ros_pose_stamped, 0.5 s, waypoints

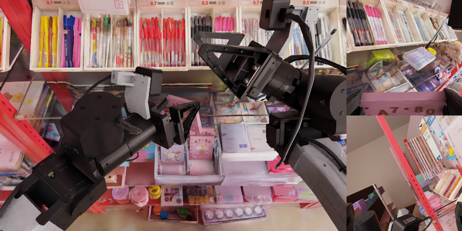R 282 -46 496, 21 91 37, 89 -3 -45, 97. L 285 -10 358, 71 -68 -17, -59 -71 38, 73. Camera 5 8 712, 57 -2 -82, -2 -100 1
right_pose: {position: {x: 0.2823, y: -0.0459, z: 0.4956}, orientation: {x: -0.515, y: -0.229, z: -0.498, w: 0.659}}
right_gripper: {position: 0.0972}
left_pose: {position: {x: 0.2845, y: -0.0104, z: 0.3582}, orientation: {x: 0.752, y: -0.141, z: 0.538, w: 0.354}}
left_gripper: {position: 0.0733}

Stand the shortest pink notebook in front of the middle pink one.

right_pose: {position: {x: 0.2814, y: -0.0567, z: 0.4890}, orientation: {x: -0.547, y: -0.257, z: -0.507, w: 0.614}}
right_gripper: {position: 0.0978}
left_pose: {position: {x: 0.2861, y: -0.0303, z: 0.2955}, orientation: {x: 0.793, y: -0.075, z: 0.565, w: 0.217}}
left_gripper: {position: 0.0672}
